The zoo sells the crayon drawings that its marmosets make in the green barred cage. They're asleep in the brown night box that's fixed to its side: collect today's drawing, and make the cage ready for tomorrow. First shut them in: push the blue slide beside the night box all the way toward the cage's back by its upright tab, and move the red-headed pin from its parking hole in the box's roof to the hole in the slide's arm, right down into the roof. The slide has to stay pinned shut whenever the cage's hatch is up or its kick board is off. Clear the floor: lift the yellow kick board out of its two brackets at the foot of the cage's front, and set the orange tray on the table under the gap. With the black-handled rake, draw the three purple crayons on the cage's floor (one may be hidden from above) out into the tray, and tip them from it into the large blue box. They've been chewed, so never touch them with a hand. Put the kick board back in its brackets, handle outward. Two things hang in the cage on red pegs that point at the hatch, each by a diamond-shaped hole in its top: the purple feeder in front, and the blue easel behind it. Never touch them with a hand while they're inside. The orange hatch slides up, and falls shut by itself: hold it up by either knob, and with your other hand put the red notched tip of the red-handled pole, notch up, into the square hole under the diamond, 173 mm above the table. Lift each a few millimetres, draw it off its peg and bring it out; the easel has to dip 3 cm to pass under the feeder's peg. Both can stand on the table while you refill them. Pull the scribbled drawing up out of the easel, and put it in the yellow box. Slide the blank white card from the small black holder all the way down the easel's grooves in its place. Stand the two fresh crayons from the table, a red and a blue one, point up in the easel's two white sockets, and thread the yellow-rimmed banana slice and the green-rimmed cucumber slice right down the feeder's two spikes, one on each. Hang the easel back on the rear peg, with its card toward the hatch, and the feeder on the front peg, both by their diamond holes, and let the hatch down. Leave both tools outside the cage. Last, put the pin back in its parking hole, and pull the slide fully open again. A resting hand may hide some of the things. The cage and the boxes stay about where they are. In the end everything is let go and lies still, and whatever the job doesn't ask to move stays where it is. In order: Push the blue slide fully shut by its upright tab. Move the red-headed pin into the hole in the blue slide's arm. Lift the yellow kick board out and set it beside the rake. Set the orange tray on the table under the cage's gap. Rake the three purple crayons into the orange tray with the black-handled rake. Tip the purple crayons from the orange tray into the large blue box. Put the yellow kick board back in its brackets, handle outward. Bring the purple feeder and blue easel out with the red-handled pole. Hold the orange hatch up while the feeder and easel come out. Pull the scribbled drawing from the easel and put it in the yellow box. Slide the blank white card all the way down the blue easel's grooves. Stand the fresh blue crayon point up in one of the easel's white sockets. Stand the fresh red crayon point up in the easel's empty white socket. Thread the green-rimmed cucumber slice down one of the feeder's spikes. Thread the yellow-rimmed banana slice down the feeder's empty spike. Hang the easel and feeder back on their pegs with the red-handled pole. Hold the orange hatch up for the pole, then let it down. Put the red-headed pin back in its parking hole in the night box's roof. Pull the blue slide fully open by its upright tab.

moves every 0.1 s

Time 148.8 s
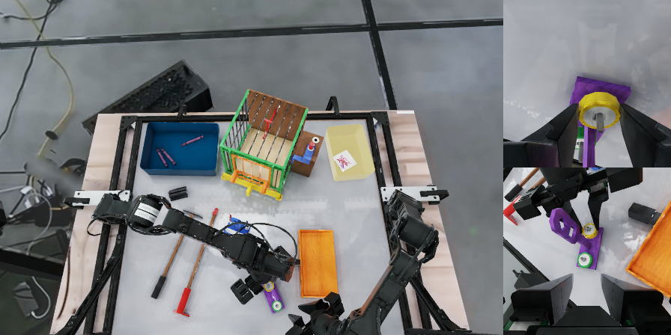C567 R524740244442576531576536554036 L509753262524591467579501561029

L500505500
L500506500
L500506500
L500505500
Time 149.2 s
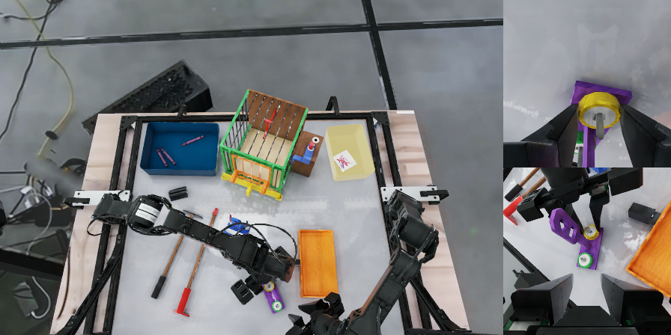C567 R524740244442576531576536554036 L509754262525591467579501561029

L499505500
L500500500
hold
hold
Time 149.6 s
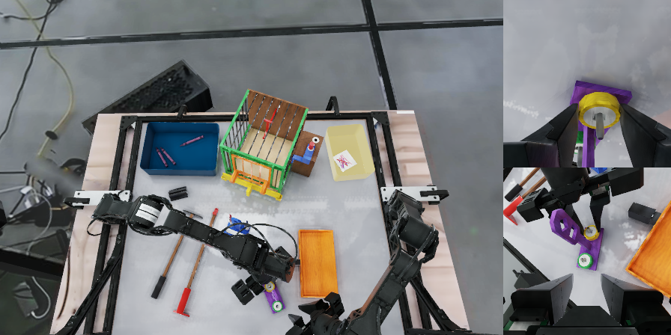C567 R524740244442576531576536554036 L509754262524591467579501561029

L499502501
hold
L499502500500500500514
L499502500500500500510
L496492503500500500508
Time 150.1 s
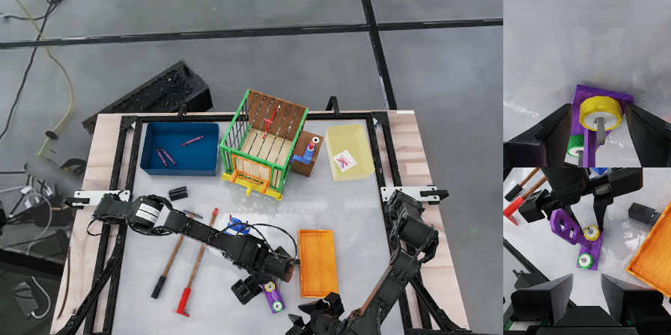C567 R524740244442576531576536554036 L509755262524591467579501561039

L493480507
L492474509
L492474509
L491483505502508497500
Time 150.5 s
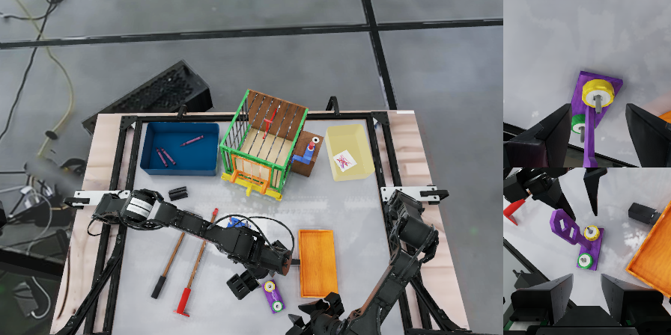C567 R524740244442576531576536554036 L506746265524591467579501561039

L490492501505515495500
L484495498509525491500
L480493496511533488500
R502495511499503505500 L477493496513537487500
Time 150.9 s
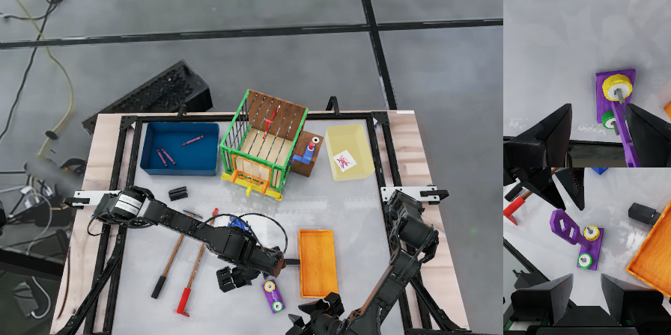C567 R525740245442575531576537554036 L500743264523592469595485527039

R505491522499507509500 L478492497513538486500
R506483541497512515500 L477493497513538486500
R508479553496516519500 L477494497513538486500
R505479561496518522500 L477495498514539486500
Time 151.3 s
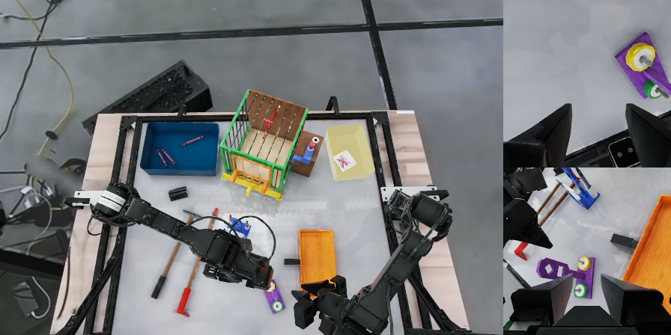C567 R527733261433563539574555539036 L490740263524593472590468471039

R502480563496519523500 L477496497513539487500
R496483564495519523500 L477497497513538487500
R493486564495519524500 L477497496513539487500
R488490564496519524500 L476498497514539487500
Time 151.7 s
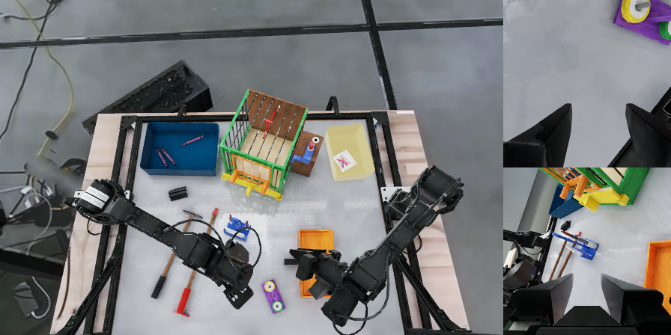C567 R524727286427543554559579517036 L481739261525593474555465424039

R485492564496519523500 L477498497514538488500
R481495560496518521500 L477499497514538488500
R480497556496516520500 L478499497513539488500
R477500552497515519500 L477501498513539488500
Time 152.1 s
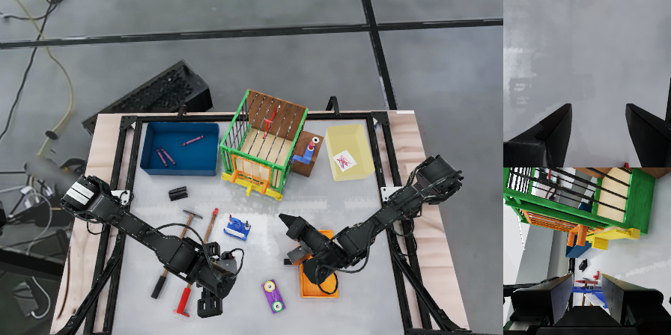C567 R516725310432526568536593500036 L472738260526594477501476403039

R476503550497514518500 L477501498513538488500
R480503541498512515500 L477502497514538489500
R484502532498509512500 L478502497514538489500
R492501516499505506500 L477503497514539489500
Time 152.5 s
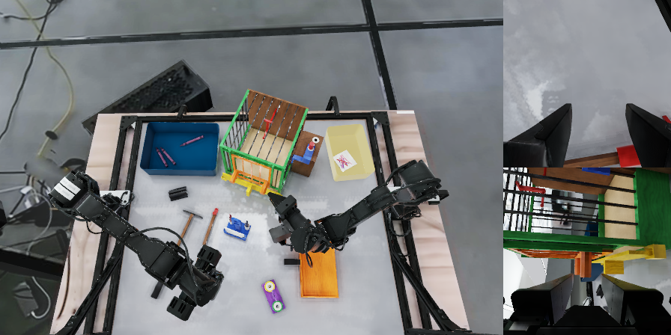C567 R509726324438516577519598494036 L463739259527594479454494411039

R497500506 L477504497514539488500
L478505497514538488500
L478505497515538489500
L478505497515539489500
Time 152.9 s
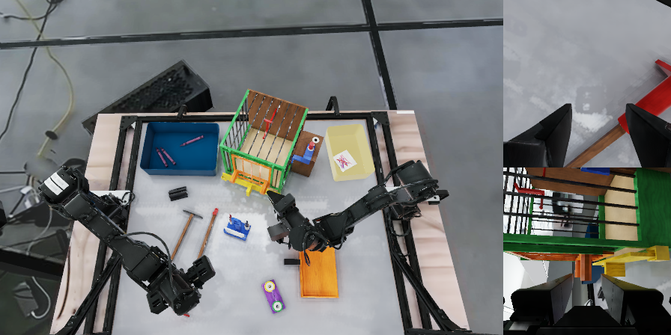C567 R508726325439516578517598494036 L454741258531593482413520455039

L478507498515539489500
L478508497514538490500
L479506496514537489500
L483505497511529492500
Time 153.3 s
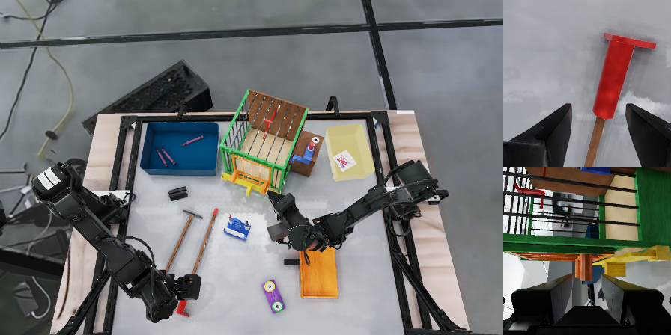C567 R508726325439516578517598494036 L445744258533593483407535509039

L487504499508522494500
L494501500504510497500
L498501500501503499500
hold
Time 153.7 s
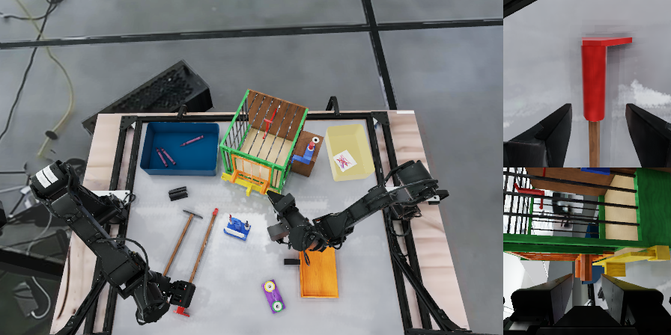C567 R508726325439516578517598494036 L443744257534592483411538524039

hold
hold
hold
L503506498
L506512497500500499500
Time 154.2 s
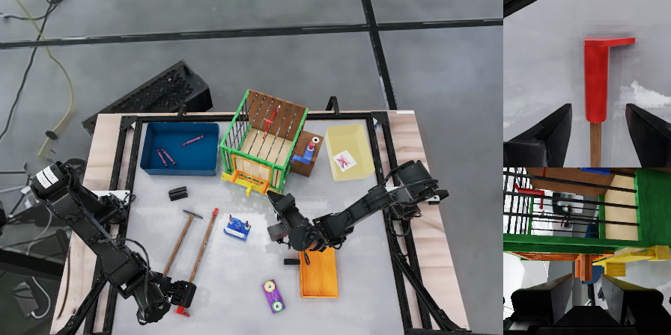C567 R508726325439516578517598494036 L444745257535592482411538524039

L507516497
L507517497
L507515497
L506514497
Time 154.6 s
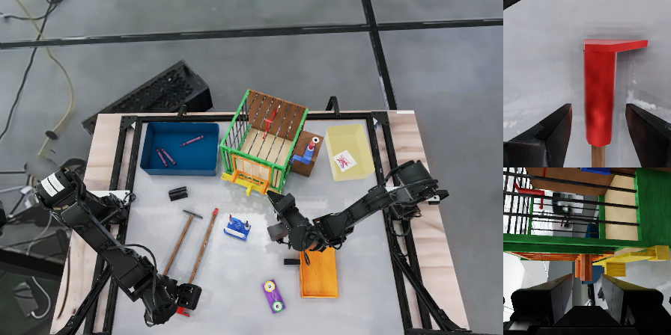C567 R508726325439516578517598494036 L447752256535592482411539524039

L503508498501500500461
L500503500501500500461
L500500500500500500474
L500500500500500500479
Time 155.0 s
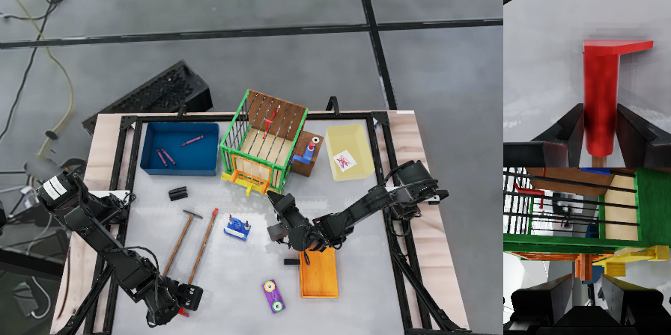C567 R508726325440516578517598494036 L447753255535592483411538524021

L500499500500500500479
L500500500500500500479
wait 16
L500487501
L500475501
L490462489501501499490
L481456479
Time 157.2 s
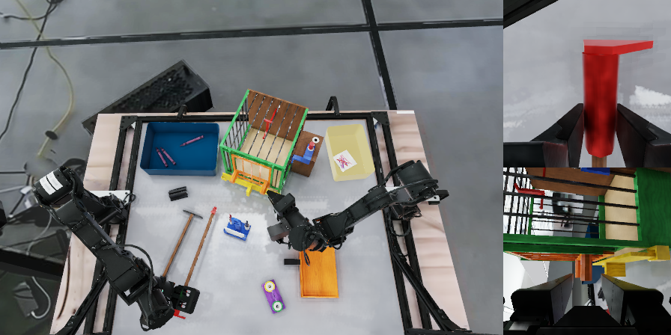C567 R508726325440516578517598494036 L445743253535592483411538526021

L492465461503504499490
L509479450504505498490
L529499454504505498490
L541512464503503498490
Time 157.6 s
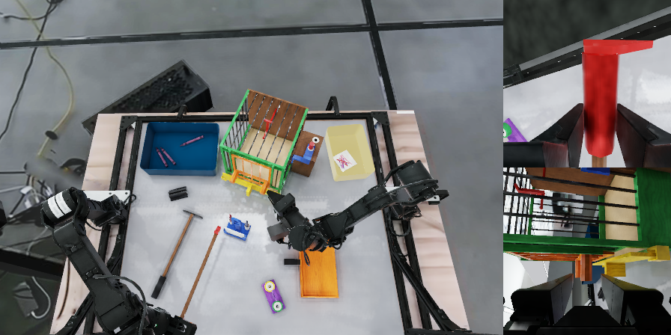C567 R508726325440516578517598494036 L448736237536592485414539532021

L534512491
L521506510
L508501511
L503501504
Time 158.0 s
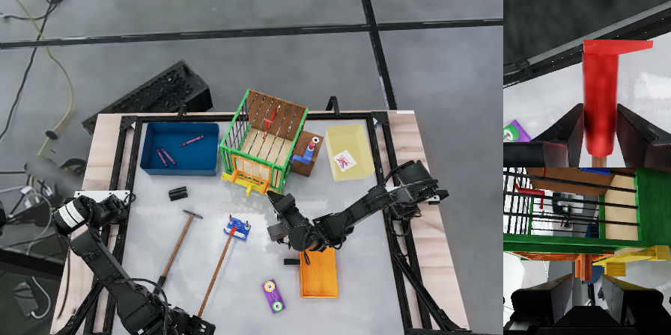C567 R508726325439516578517598494036 L458740237536592487414539533021

hold
hold
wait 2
R494501506500499501500 L502499504
R489502512 L504499508501500500490
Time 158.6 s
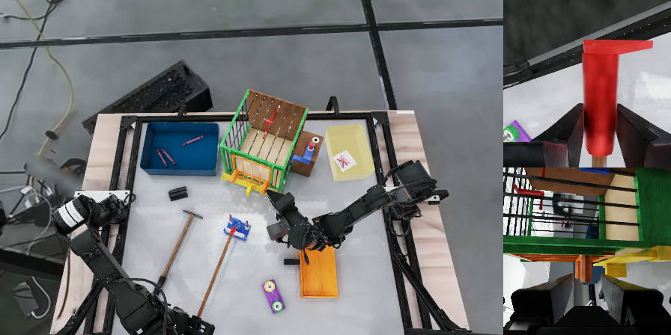C567 R507726327439515578516598493036 L458740237536592487414539534021

R487502515 L505498510
R488502514 L505500511
R493501508500500500465 L504500510
R498501503500500500464 L504500510
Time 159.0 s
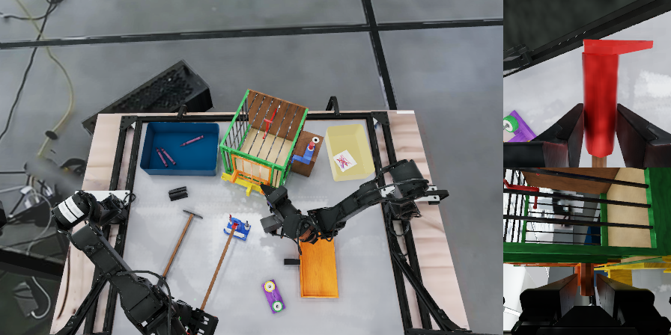C567 R503727331439515578516598494020 L460740242537592487414539534021

R499490499500499500477 L502497505
R500479500500500500485 L500494502
R500466500500500500485 L500491500
R500459501500500500485 L500490500
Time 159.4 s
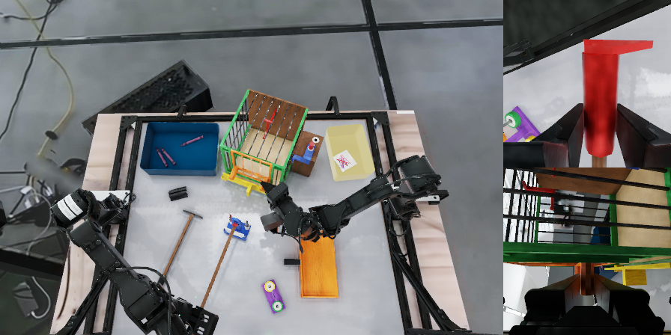C567 R503718331439515578516598493017 L460737243536592487414539534021

R500456500 L500490500
R500455500 L500491500
R500455500 L500494500
R500455500 L500498500
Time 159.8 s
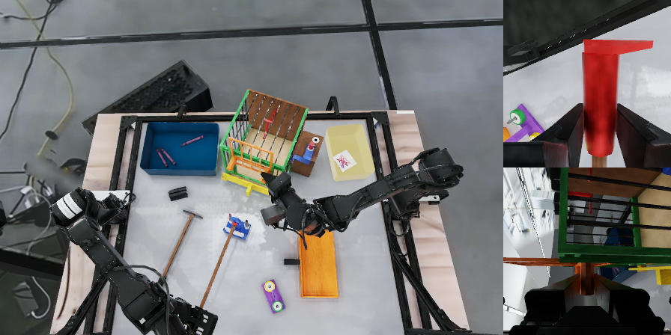C567 R503703331439515578516598493017 L460735243536592487414538534021

R500462500
R500469501
R500484500
R500494500
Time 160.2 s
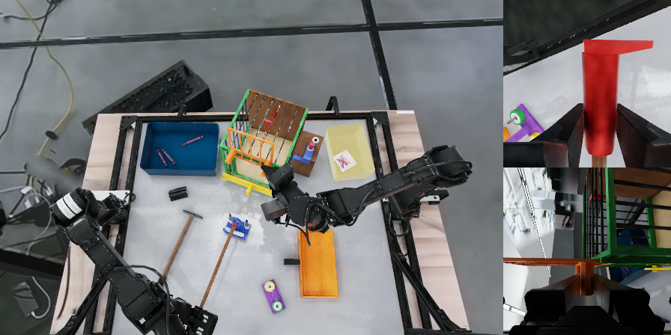C567 R503691331439515578516598493017 L460735243536592487414538534021

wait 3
L501499500
L501487504
L502476507
L503466515
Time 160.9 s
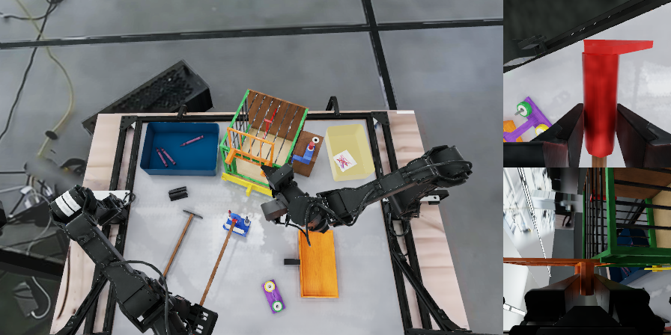C567 R503691331439515578516598493017 L461730244536592487414539534021

L504460519500501500490
L506463528
L508468534501502500490
L511486540
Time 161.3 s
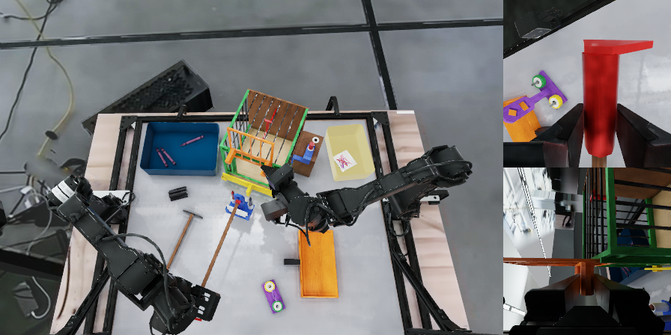C567 R503691331439515578516598493017 L464715256536592487415538535021

L513499543
L514505545
L516503546500501499490
L517501544
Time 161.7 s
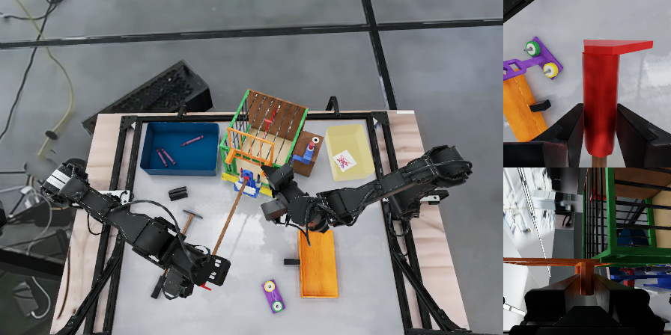C567 R503690331439515578516598493017 L469715272536592486415538535021

L517501543
L517506541
L517510538
L516515536
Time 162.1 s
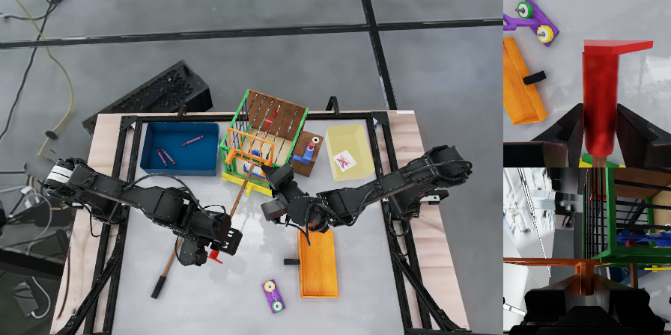C567 R503690331439515578516598493017 L476718290536592486415539535021

L515515534
L514512533
L514505533
L513501530501500500490
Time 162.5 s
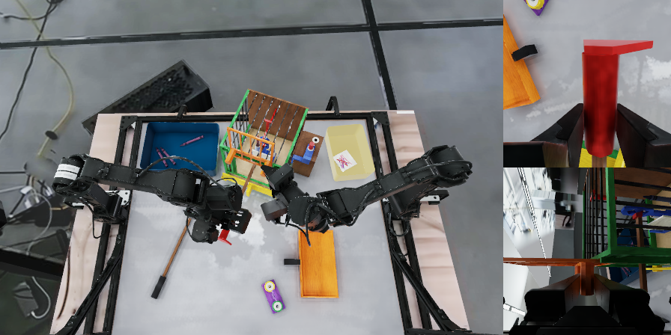C567 R503690331439515578516598493017 L481721302536592485415539535021

L512499526
L508492519
L505483515
L503479508
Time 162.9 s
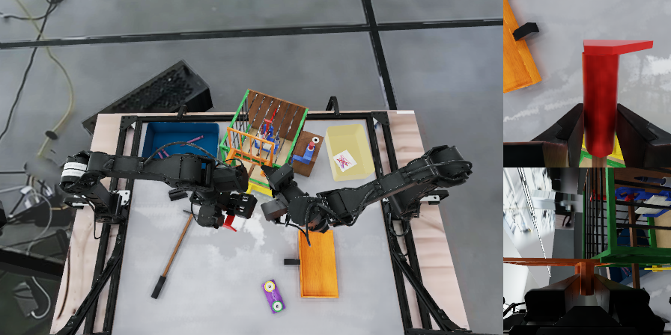C567 R503690331439515578516598493017 L484717311536592486415538536021

L501480504
L500489501
L500497500
hold
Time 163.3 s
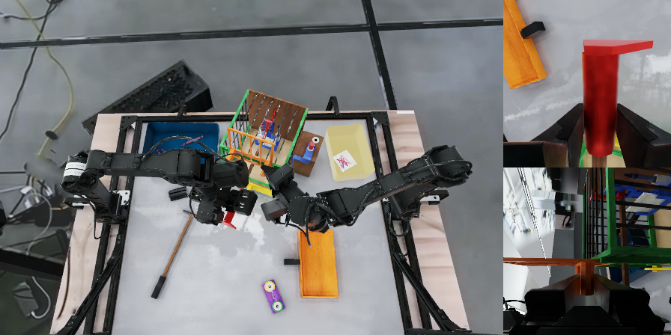C567 R503690331439515578516598493017 L485713312536592486415538536021

hold
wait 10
L502501505
L504500508501500499490
L506499511
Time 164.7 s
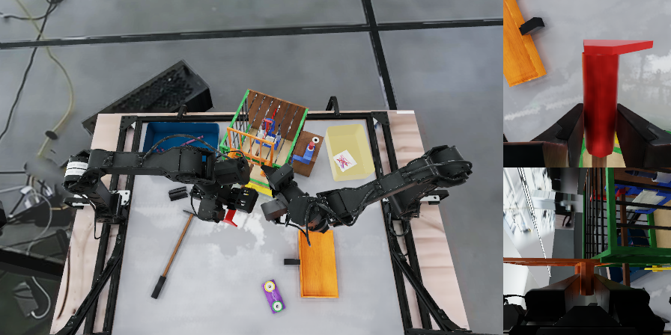C567 R503690331439515578516598493017 L486713313536592486415539536021

L506499512
L505499512
L505500513
L504502509
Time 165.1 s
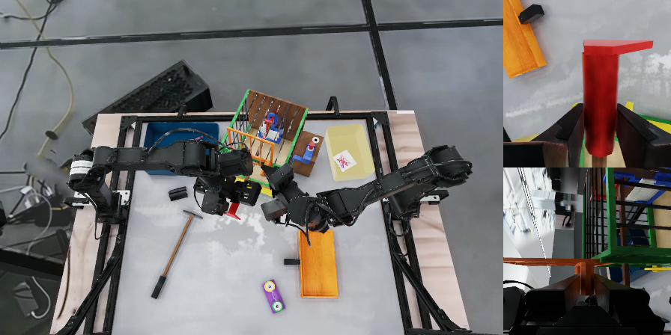C567 R503690331439515578516598493017 L487713318536592486415539536021

L503506506
L501510503
L501510501
L498506495
